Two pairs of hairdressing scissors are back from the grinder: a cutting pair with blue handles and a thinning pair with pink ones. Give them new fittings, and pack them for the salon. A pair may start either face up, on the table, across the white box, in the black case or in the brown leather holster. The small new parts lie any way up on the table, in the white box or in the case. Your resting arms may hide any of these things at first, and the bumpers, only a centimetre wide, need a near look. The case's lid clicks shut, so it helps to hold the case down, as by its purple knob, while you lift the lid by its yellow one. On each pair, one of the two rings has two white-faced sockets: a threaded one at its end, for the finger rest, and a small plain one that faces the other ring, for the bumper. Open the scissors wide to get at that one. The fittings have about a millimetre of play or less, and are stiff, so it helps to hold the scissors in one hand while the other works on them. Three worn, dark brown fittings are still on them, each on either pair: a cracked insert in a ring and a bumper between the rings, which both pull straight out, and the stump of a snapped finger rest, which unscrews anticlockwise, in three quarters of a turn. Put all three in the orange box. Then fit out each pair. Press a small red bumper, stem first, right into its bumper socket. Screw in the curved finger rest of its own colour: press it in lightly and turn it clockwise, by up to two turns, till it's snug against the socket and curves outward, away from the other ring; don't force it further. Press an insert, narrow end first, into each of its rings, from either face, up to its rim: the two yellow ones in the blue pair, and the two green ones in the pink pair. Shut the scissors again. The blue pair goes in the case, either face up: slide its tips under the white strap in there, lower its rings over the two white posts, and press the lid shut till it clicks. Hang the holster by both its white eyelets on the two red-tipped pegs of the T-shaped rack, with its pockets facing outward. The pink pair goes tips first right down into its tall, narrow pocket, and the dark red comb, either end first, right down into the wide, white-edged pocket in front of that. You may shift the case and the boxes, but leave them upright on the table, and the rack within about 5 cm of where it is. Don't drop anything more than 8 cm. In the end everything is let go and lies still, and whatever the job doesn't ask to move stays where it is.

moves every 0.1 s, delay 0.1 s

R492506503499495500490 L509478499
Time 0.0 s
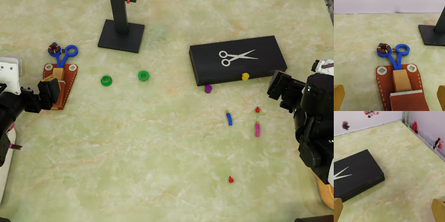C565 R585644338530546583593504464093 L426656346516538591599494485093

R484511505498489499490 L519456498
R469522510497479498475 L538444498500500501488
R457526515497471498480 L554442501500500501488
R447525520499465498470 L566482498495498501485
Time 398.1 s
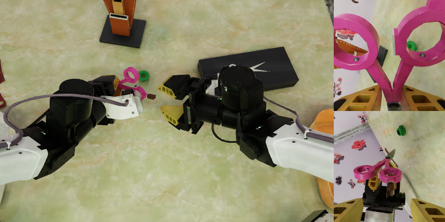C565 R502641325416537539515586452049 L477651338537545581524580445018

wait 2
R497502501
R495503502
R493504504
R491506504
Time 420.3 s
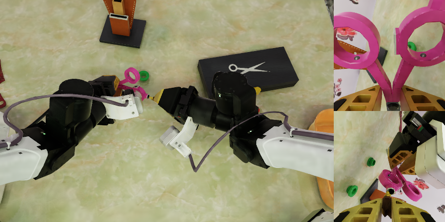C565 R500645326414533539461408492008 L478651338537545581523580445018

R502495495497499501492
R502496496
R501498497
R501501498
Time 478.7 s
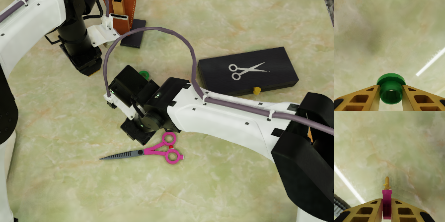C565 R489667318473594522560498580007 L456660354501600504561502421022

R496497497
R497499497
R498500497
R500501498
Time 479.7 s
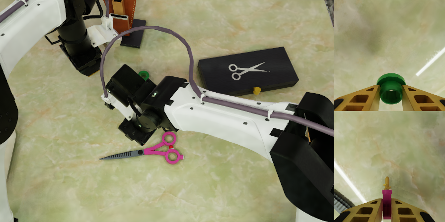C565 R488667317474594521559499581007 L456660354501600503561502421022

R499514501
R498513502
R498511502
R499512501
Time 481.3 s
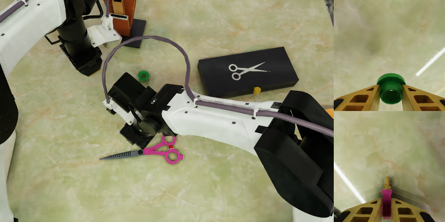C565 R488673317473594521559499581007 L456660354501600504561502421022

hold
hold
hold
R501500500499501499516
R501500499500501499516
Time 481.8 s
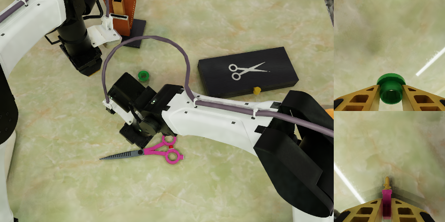C565 R488673317473594521559499581009 L456660354501600504561502421022

R501500500500501499513
hold
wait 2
R501476499 L503498497503503498490
R500454499 L506496493506506496490
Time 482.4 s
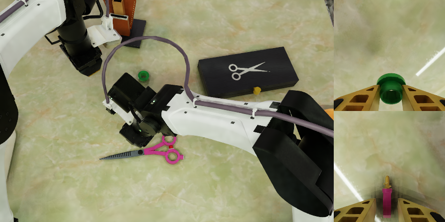C565 R488674317473594521559499581021 L456660354501600503561502421022

R503454498502498505500 L513489487513513491490
R506460497505495510500 L522480488520520487490
R516468492509490518505 L533473488527526482490
R517472493512486525505 L540471490531530479490
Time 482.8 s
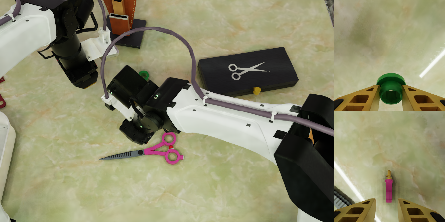C565 R489666315471593521557499582023 L456659345505599510554506416022

R515461497517482533507 L544472491533533477490
R506445503521480540505 L546471491534535475490
R500432504525477545507 L548469490536536474490
R499428502527475547500 L550465488538538473490
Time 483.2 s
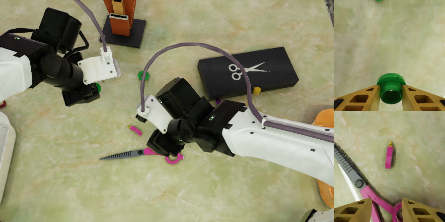C565 R501663311448583522546505588031 L464655336528591530532521408022

R501429498527474545506 L551461486539539473490
R502431494527474543500 L552457486541539473490
R502432492526475541505 L551455484540539473490
R504434489526476539500 L549454481540538473490
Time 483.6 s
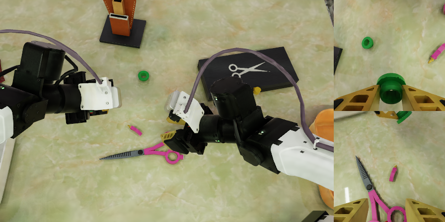C565 R506651310418554522529505595038 L473650328558571541510544411022

R505438488524478535500 L546454480539537474490
R506441486524480531500 L544453477538536475490
R506444486523482527500 L540453477537534476490
R507451486520484524500 L537454475536533477490
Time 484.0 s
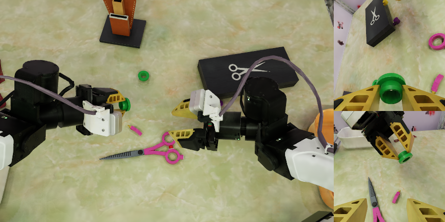C565 R509640309404524514514498599040 L484644321582545537496567426022

R507460488516487520505 L533459474534531478490
R507470489512489516505 L531465473531530480490
R505477491509492511500 L528470473529528481490
R504481492508495507500 L525470472528527482490
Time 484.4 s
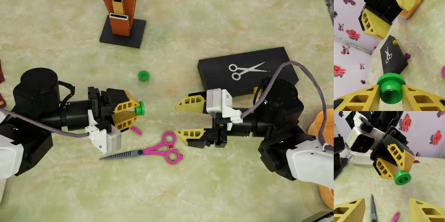C565 R510632308400506506505489599045 L493636315595521522494585447022

R503485494506497505500 L520473475525523484490
R504490495505498503500 L515477478522519487490
R504491496504498503500 L510483484515513491490
R504493496503499502500 L506489488510509494490
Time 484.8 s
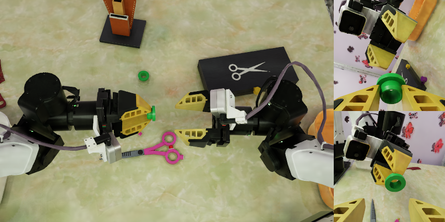C565 R510629307400503503503486599045 L498630310600505507498594467022

R503494497503499502500 L504494492505507496490
R502495498 L503499494503505498490
R501495499 L503502495501504499490
R501496500 L503502496500504499490
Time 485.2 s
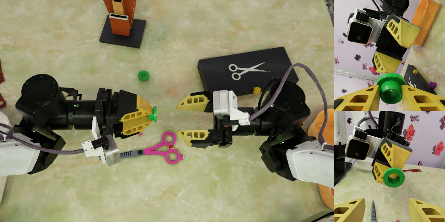C565 R511628306400501502502484599045 L499628308600501503500596474022

R500498500 L502502497500503500490
L501501498
hold
hold
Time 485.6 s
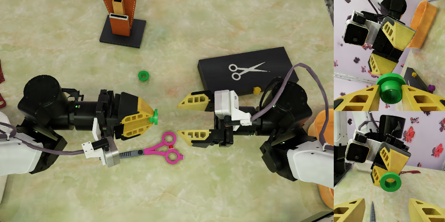C565 R511628306400501502502483598045 L499628307600501500499596473022

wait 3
R492501501
R485501502
R481501503500501499500
R480501507
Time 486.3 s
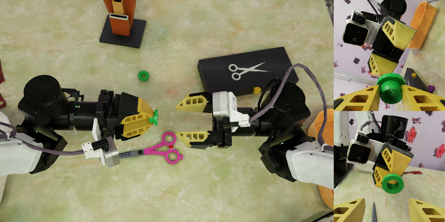C565 R509628304400501499499483599045 L500628307600501500499596473022

R482500512500504498500
R487501513500504498500
R488503512499504498500
R488506511499504498500
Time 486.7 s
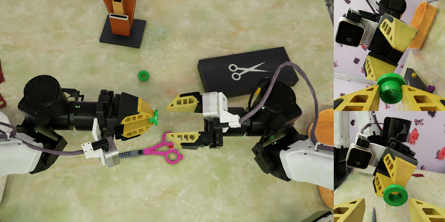C565 R506627304400500499499482598045 L500628307600501500499596473022

R486506510499503498500
R486505511499503498500
R487503511500503498500
R490503511500503498500
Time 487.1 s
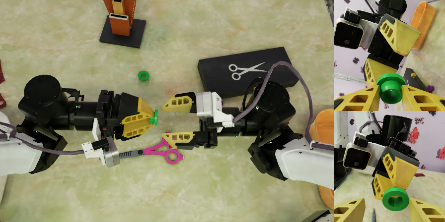C565 R503627304400501499499482598045 L500629307600501500499596473022

R492505510499503498500
R494506510499503498500
R494506509499503498500
R494505509499503498500
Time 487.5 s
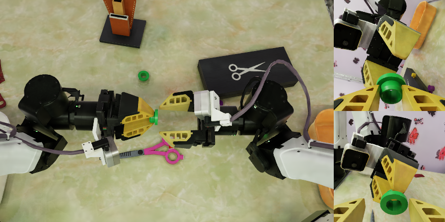C565 R502627305400501500500482598045 L500628307600501500499596473022

R494505509499503498500
R495504507499502498500
R497504504
R499503502
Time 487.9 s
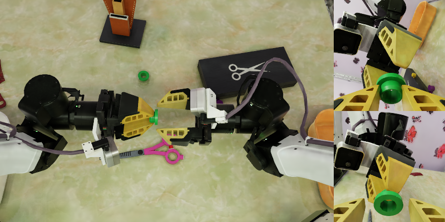C565 R501628307400502502501483598045 L500628307600501500499596473022

R499502501
hold
hold
hold
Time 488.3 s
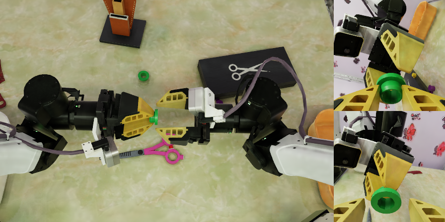C565 R501629307400503502502483599045 L500628307600501500499596473022

hold
R500498498
R500496497
R500496498
R501496498
R501495499
R501495499
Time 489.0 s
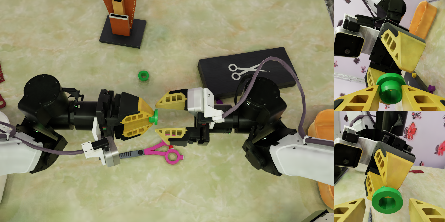C565 R501629307400503502501484599045 L500628307600501500499596473022

R501495499
R501494499
R501495499
R501495499
R501495499
R501497499
hold
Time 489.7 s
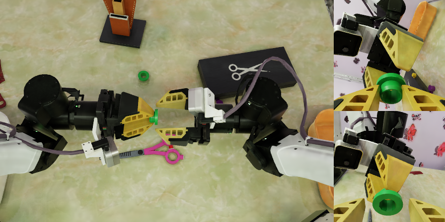C565 R501628307400503502501483599045 L500628307600501500499596473022

hold
hold
hold
R500501500500500500460
R500501500500500500460
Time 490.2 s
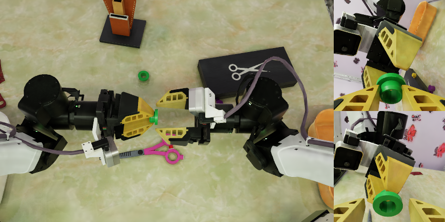C565 R501628307400503502502483598037 L500628307600501500499596473022

R500501500500500500471
R500501500500500500471
R500501500500500500471
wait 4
L500500500500500500516
L500500500500500500516
L500500500500500500514
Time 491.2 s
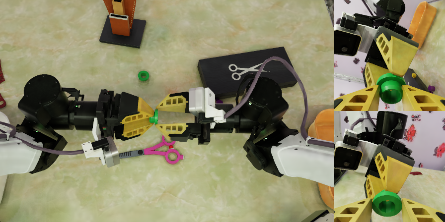C565 R501628307400503502502483598029 L500628307600501500499596473036

hold
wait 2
L485500500
L470500500
L473501499
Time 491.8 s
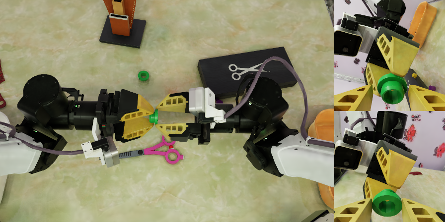C565 R501628307400503502502483598030 L497626308600500501500597475036

L482507495497502501500
L494511491496504501500
L496512492496503501500
L497512493496502501500
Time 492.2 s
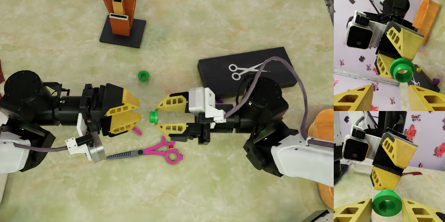C565 R501628307400503502502483598030 L493625309600499501501597477036

L497512494496502501500
L498510496496501501500
L499507498497501501500
L499505500
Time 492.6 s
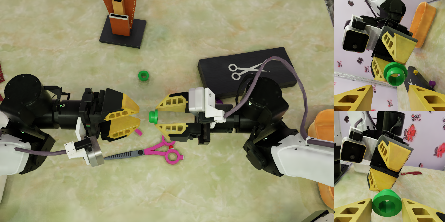C565 R501628307400503502502483598030 L493627307600500500500597475036

L499503501
L499502501
hold
hold
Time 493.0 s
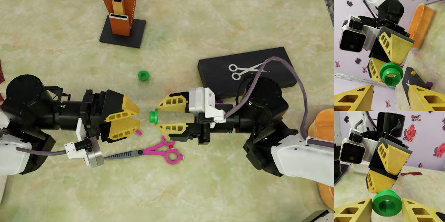C565 R501628307400502502502483598030 L493628307600500499499597474036

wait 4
R501500499500500498490 L500502504496497502500
R501500499500500496490 L500505508494495503500
R502501498500500492490 L500509516488489507500
R502499498500500489490 L499510523485484510500
R502496499500500487490 L499512531481479513500
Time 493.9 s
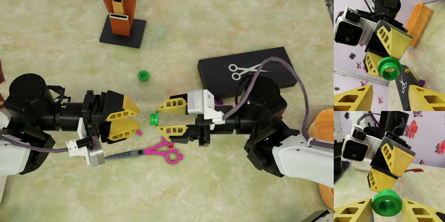C565 R501629306400507502501483599030 L492631308600505502497593464036

R502497500500501485490 L500513537479476515500
R504502499498501484490 L500518541475473517500
R504506497497501483490 L499522542472471519500
R504506495497501482490 L499523542469470520505
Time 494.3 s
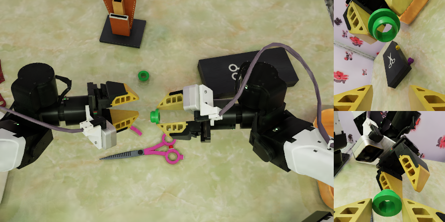C565 R501627307402518502499481598030 L491636318595521522495582443036

R505505494498500482490 L497523542468468521505
R506503493498500480490 L496527542466467522500
R508502492498500479490 L494534541463467523500
R509502490498500476490 L493537538462467524500
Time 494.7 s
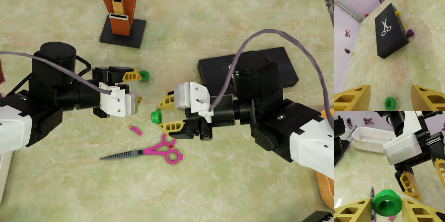C565 R502628307406533503497482598030 L492641331580546537502561421041

R511503489498500475490 L491535535463467523500
R512504487498499471490 L491531531465469522500
R514506487497500469490 L491529527467470522500
R516511487495500464490 L491527523468472521500
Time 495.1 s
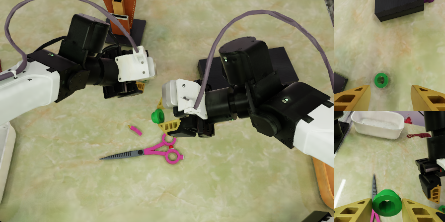C565 R502626307415552504493481598030 L491651345557574537519532407041

R520516486494501460490 L491526518470474520500
R524524485494501455490 L491524513471476519505
R528529483494501451490 L491522510473478518505
R530542483495501453490 L492517504477483515500
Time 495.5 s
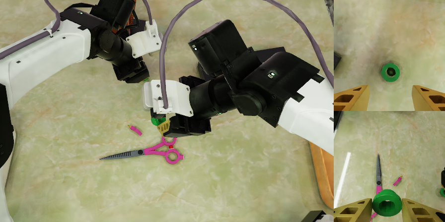C565 R502629305441581503486486598030 L490658357533591524543508410045

R531553484495502456490 L492514498481486513500
R533568486496502459490 L491509491486492510500
R529576490497503461490 L493505490491496507500
R526570491498503467490 L495502490495498505500
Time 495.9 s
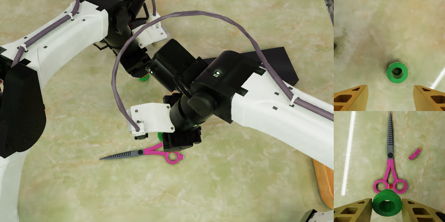C565 R506645302471596501481493598030 L489661358525596515552500414045

R523559492499503472490 L498500494497500504500
R516531498501503483490 L499500497499500503500
R510512501502503491490 L500499498499501503500
R509503500501503495490
